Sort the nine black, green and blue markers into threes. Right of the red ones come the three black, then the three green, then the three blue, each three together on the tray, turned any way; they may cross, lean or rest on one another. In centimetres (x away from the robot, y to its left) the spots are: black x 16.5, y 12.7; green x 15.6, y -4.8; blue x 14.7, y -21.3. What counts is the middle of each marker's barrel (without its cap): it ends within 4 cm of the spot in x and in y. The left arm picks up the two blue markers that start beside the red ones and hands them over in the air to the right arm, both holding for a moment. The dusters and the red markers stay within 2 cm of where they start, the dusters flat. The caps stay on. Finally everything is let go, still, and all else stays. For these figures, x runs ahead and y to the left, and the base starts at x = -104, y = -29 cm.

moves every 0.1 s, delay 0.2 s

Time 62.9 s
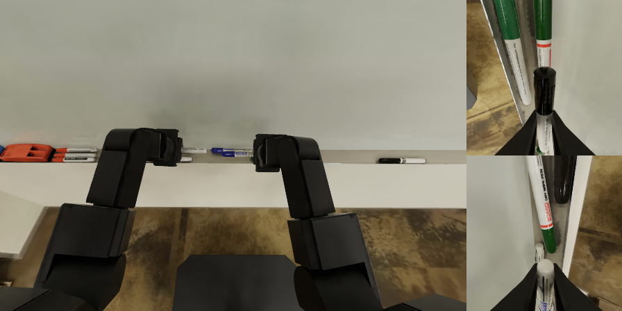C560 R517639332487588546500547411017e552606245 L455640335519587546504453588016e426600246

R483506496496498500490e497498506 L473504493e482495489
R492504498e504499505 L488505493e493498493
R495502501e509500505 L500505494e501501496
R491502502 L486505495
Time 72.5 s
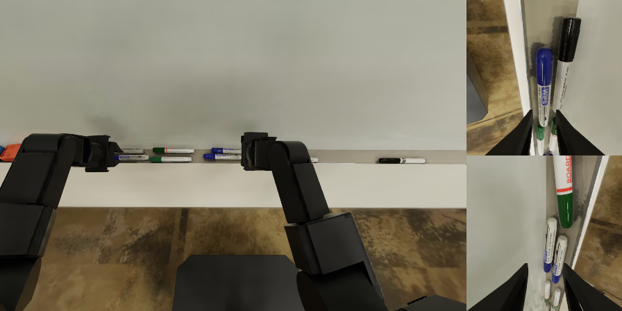C560 R510637335478581554500555417038e554606245 L410645332517589542499458591025e401586242

L501520501
L502516501
L504514502
L506510502
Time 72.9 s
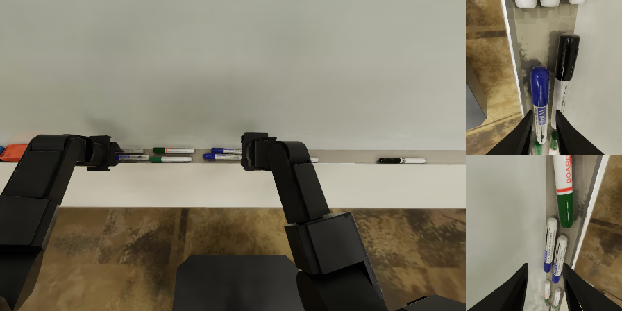C560 R510637335478581554500555417038e554606245 L406650334515590542499458591025e401586245

L506508500
L506506500499501499485
L506504500499501499485
L505503500500500499493
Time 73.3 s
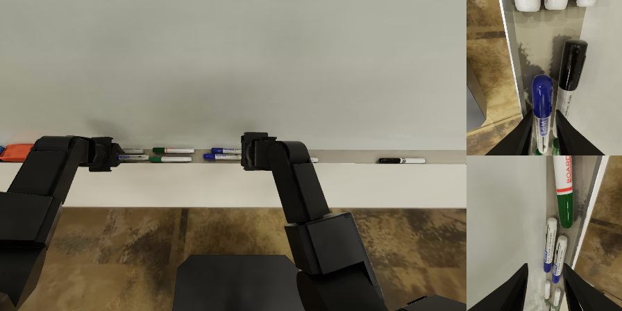C560 R510637335478581554500555417038e554606245 L407652335515590541499458591022e402586246

L505503499500500499494
L505497499500500499494
L505491499500500499494
L507478497501500499504
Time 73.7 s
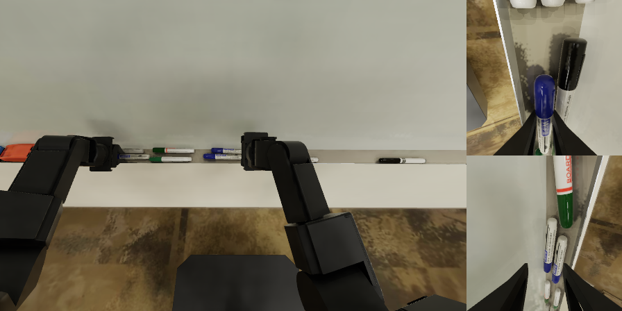C560 R510637335478581554500555417038e554606245 L407652335515590541499459591017e402586246

L509468496
L522472497504501499500
L534484496504501499500
L537492495503500498500
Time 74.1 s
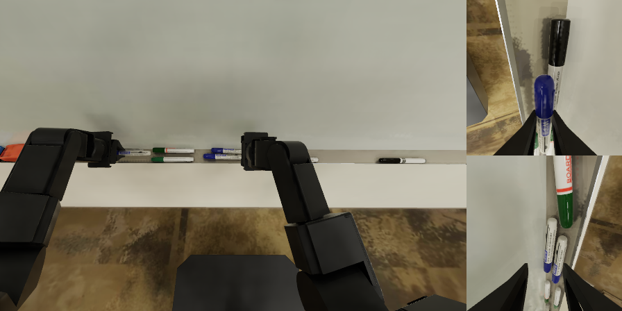C560 R510637335478581554500555417038e554606245 L410642335514590542499458591017e403587245

L546498496503501497500
L543500497502501498500
L541501496502501498500
L540501497
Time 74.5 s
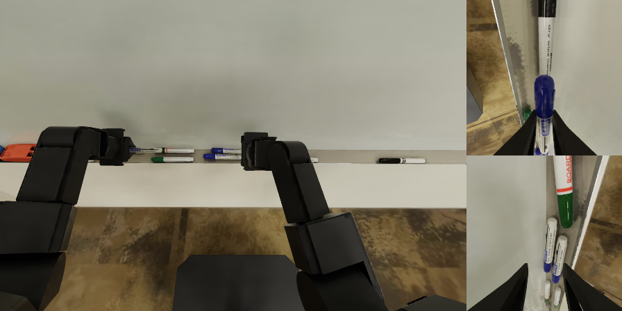C560 R510637335478581554500555417038e554606245 L424640335515588544500455589017e410592244

L540502495502500499500
L540502496
L542502496502500498500
L540502496
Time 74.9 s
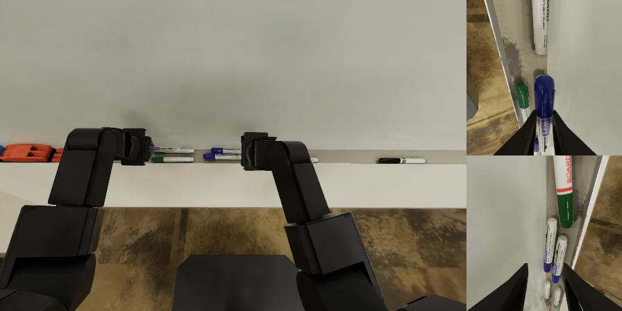C560 R510637335478581554500555417038e554606245 L439640336515587547500453588017e420598244

L541503495501500498500
L541503495
L542504494501501498500e523508495
L543503494e522507495
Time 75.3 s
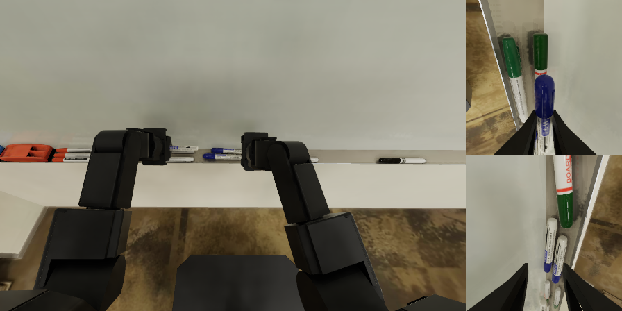C560 R510637335478581554500555417038e554606245 L453640337514586549499450587017e431602245

L541504493501501499500
L542503494
L544503493501501498500
L542503494
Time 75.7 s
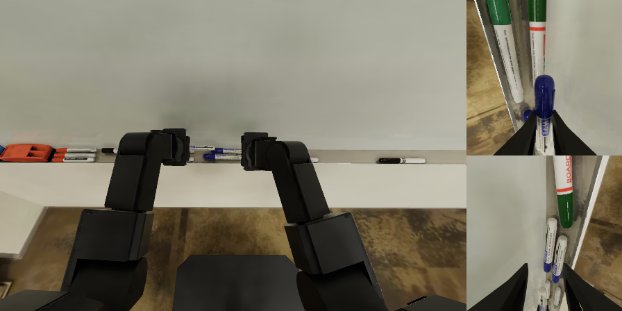C560 R510637335478581554500555417038e554606245 L465640338514585551499449586017e439604245

L536505493501501499500
L533505493e515502496
L526507491
L517508492
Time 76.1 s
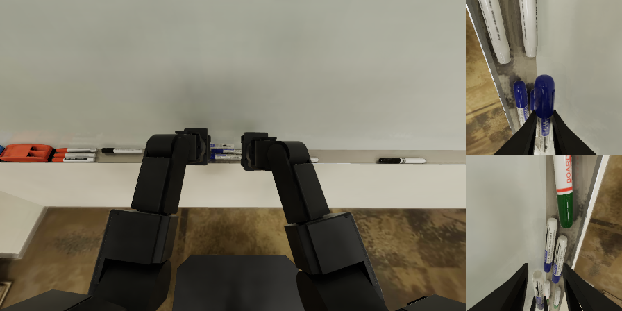C560 R510637335478581554500555417038e554606245 L481638339515582555500445583017e449605245

L516507493
L515506493499500499500
L515505493
L513506493e501501496
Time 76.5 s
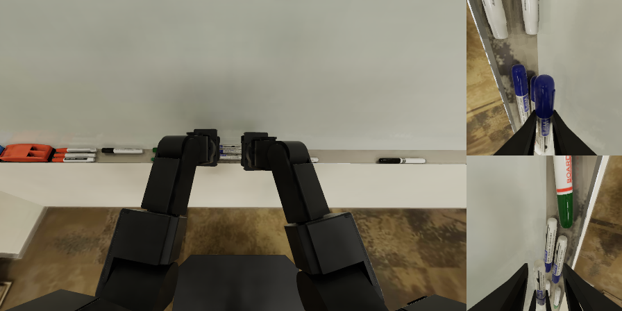C560 R510637335478581554500555417038e554606245 L486639338516582555500445583017e452605246

L511507492e499501497
L510507493499501500500
L509505495
L508506494
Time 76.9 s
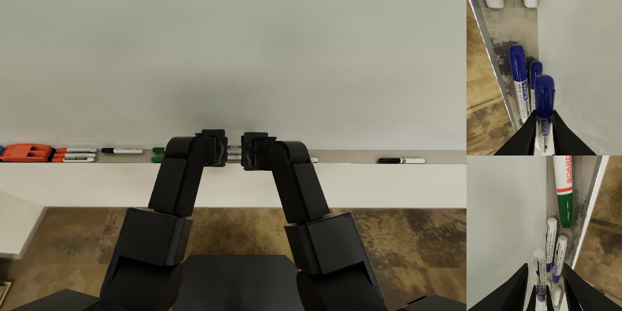C560 R510637335478581554500555417038e554606245 L491639338516582555499444583017e454605246

L506506493
L505505493
L504505494
L504505494
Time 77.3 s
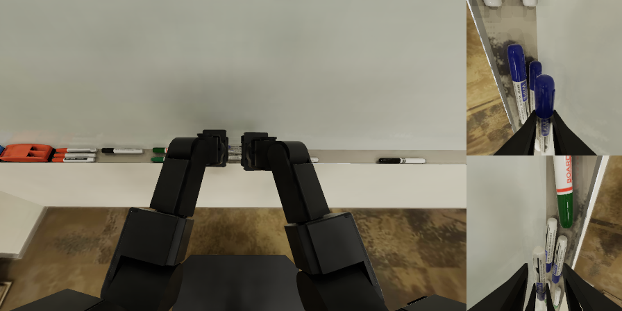C560 R510637335478581554500555417038e554606245 L491639338516582555500444583017e454605246

L504505494
L503505494
L501504496
L500502498
hold
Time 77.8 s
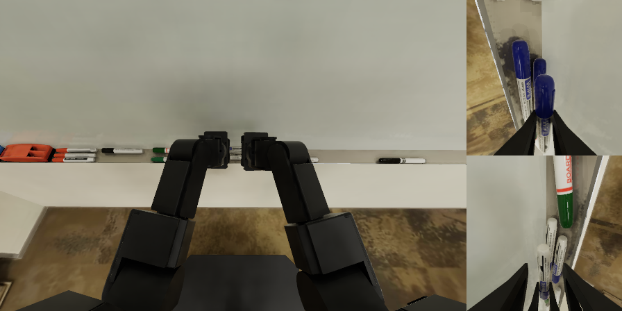C560 R510637335478581554500555417038e554606245 L492640337516583554499445584017e455606245

hold
R500505503499501499500
R499508505499502498500
R499511505499502497500
R499511505499501497500
R499510504
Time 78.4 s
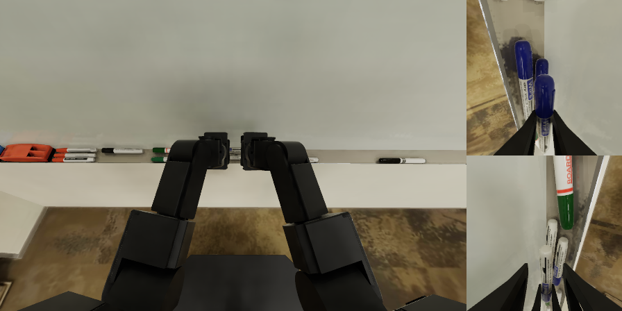C560 R510638335480581555500556417038e554606246 L492641337516583554499445584017e455606245

R498509503499500499492
R497510503499500499492
R496509504499499499495
R496506502499499499480
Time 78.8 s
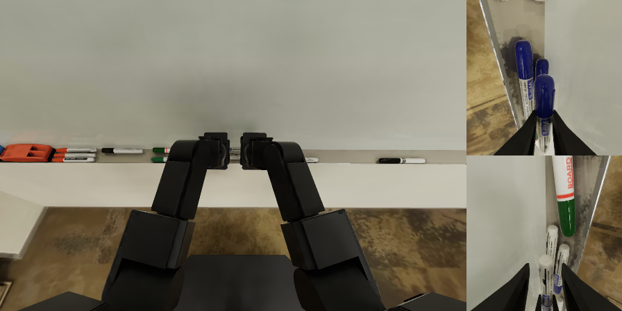C560 R510641337483582555498556417030e553606247 L492641337516583554499445584017e455606245

R497503500499499499480
R497502499499499499489
R496502500499499500493
R496502500500499500493e504499504
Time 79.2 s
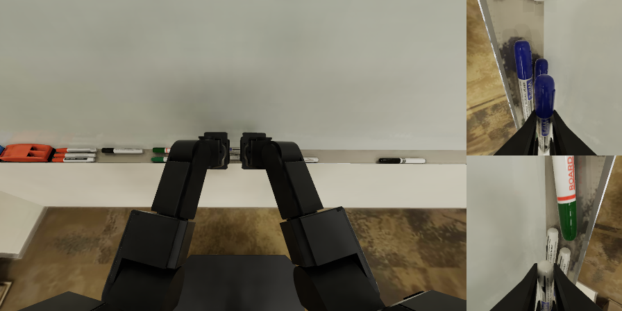C560 R510642338483582555499555417017e553605247 L492640337516582554499445584017e455606245

R497502500500499499493
R499502499
hold
hold
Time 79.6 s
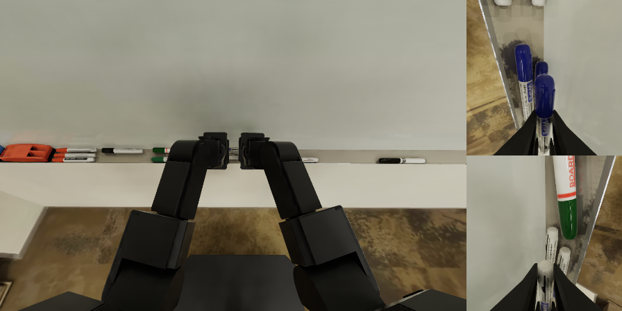C560 R509642338484582555500555417017e553605248 L491641337515583554499445584017e455606245

hold
hold
hold
hold
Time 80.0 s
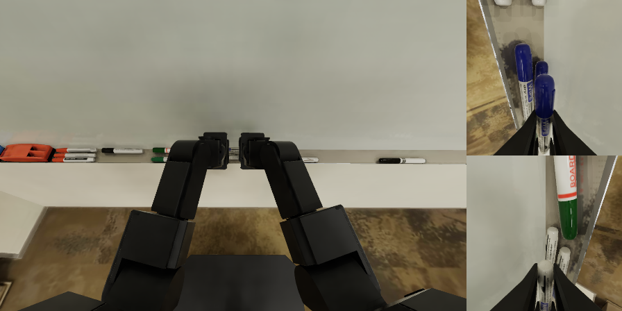C560 R509642338483582555500555417017e554605248 L491641337515583554499445584017e455606245

hold
L500499500500500500516
R499500500 L499500501500500500516
L490493496501500501512
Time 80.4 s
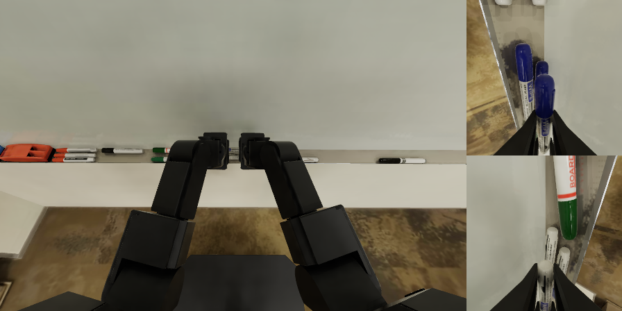C560 R509642338483582554500555417017e554605248 L492641337516583554499445584021e455606245

R503499501 L481485491
R501502503500501499490 L484486495
R498505504499502499490 L485493502502497502500
R495507504498501498490 L488499503500498502500
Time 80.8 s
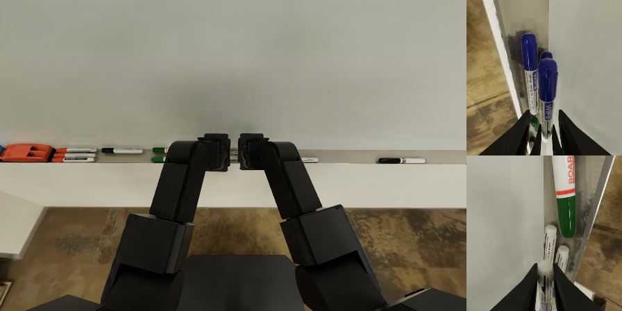C560 R509643338483582554500555417017e554605249 L492637333519582554500445584032e454606243

R491507503497501499490 L491499502
R493507505 L491499503
R497509506 L491498504
R501508505 L493498503
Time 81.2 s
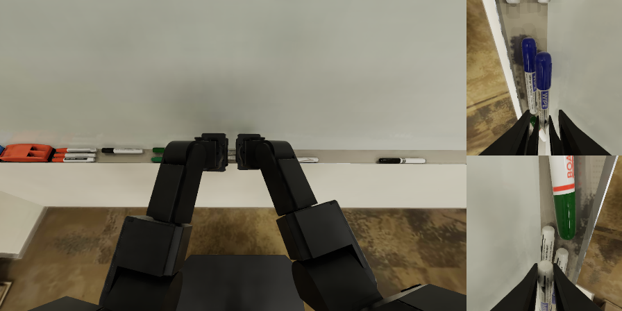C560 R506646339484584552500553415017e552604251 L491637333518583553500446584032e454606243

R502506503 L495499502
R502503503 L497499502
R502501503 L498499501
R502500502501500499514 L502497499501500501512
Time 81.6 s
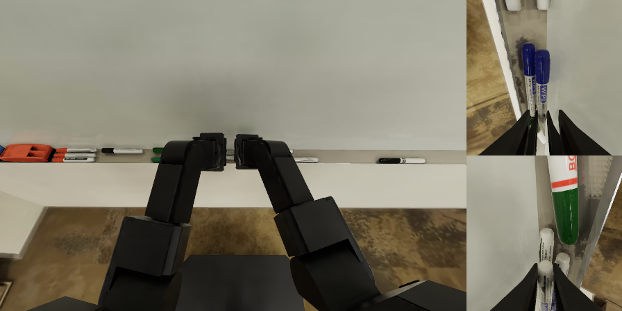C560 R506648340484584551500552415017e552604252 L490637334517583553500446584032e454606243

R502500501501500499507 L507494496501500500512
R503499500500500498511 L515492492500500499507
R502499498500500498505 L519492488
R502494496 L521502495499501498496
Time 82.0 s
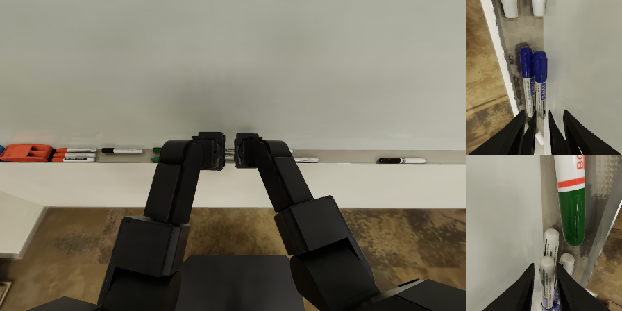C560 R506648341484584552500553415025e552604252 L489635334515582555500445583043e454606242

R501489494 L516511505
R503482495 L508512505
R505479493502499502500e506503492 L507507502
R518482493502499503500e517503490 L505500502e497499504
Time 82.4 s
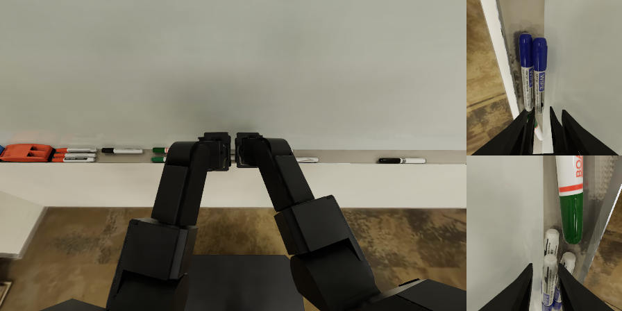C560 R507646340486585551502552415028e552604252 L493636333516582555498445584039e457606242

R535487495502499501500 L505499502
R537496496 L506499502
R537498497502500500500 L502500502
R533497495502498502500 L503500501
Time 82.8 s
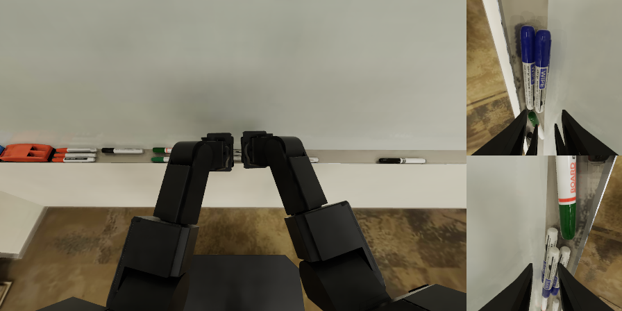C560 R516641337485584552504553415028e559605249 L495637333517583554498446584039e457606243

R541498495e526501487 L502500501
R545501495501499499500e526500487
R541500497502499501500
R542499498
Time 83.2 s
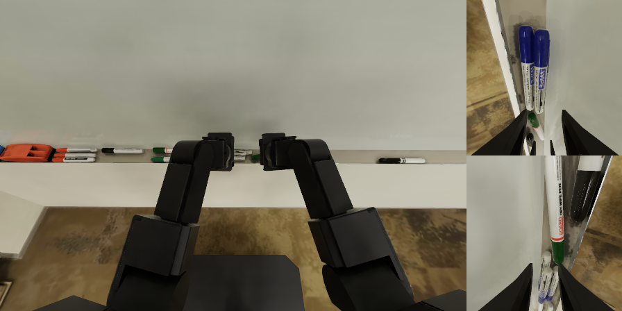C560 R526641335479583551506553416028e569605247 L495637334517583554499446584039e457606243

R542502498
R529501498501500500500
R520500499
R520500499e509499494
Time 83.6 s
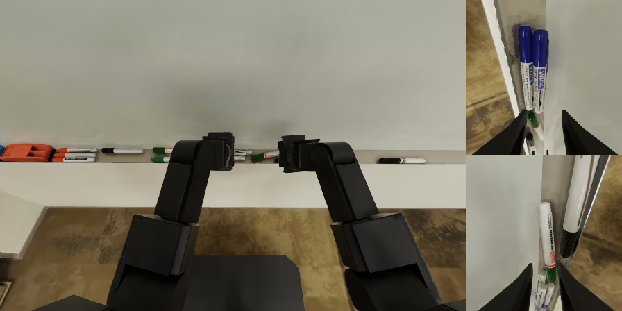C560 R538642335478583552507554416028e578604245 L495637334517583554499445584039e457606243

R515501498501500500500e504500494
R510502501501501499495
R506504502500501499495
R507505505
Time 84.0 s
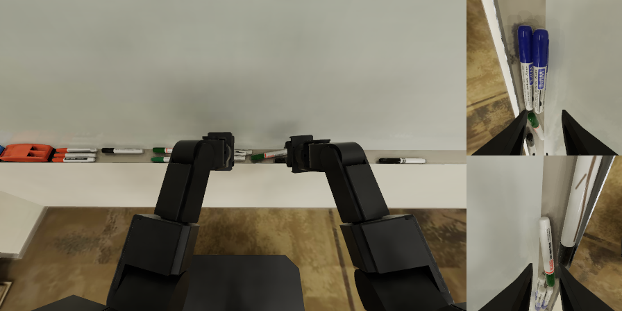C560 R542642335477582552508555417027e581603244 L495637334517583554499446584039e457606243

R507507505
R508507505
R508503507
R508501504
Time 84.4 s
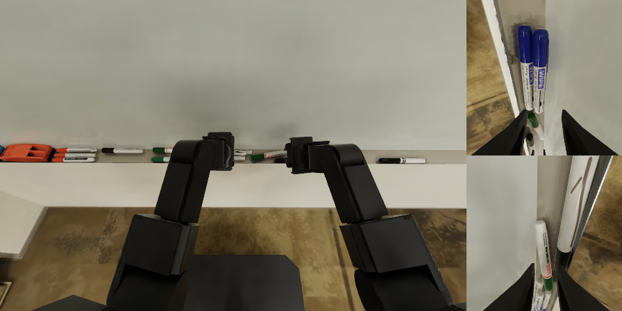C560 R543644336477583551507554416024e581603244 L495637334517583554499446584039e457606243

R508501502
R507501501
R507501501
R507500501
